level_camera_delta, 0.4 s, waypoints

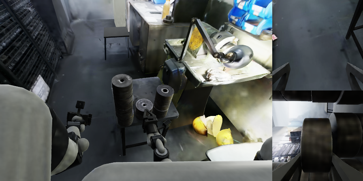R 80 609 454, -19 2 98, 1 100 -2, 41. L -316 724 505, -12 66 74, 98 18 0, 89. Base. Camera 723, 3 69 72, 100 -4 0

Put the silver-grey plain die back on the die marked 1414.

R505511499501500500487 B500500500
